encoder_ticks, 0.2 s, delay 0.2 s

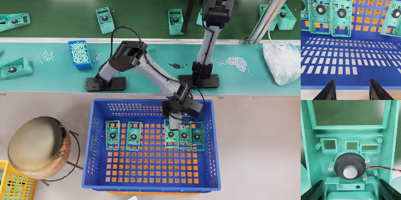R joints -11 106 90 -70 2 14, 356 -303 133, 8 -4 -100, -41 -91 1, 58. L joints -118 119 82 -59 -3 56, -161 -87 18, 9 7 -99, -10 99 6, 38. Camera -547 -3 1057, 40 1 -92, -2 -100 -2
1928,3249,3075,1253,2067,2202,58,704,3404,2986,1375,2017,2688,38

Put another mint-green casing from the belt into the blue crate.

1929,3249,3075,1253,2067,2203,70,890,3111,2849,1293,2057,2578,38
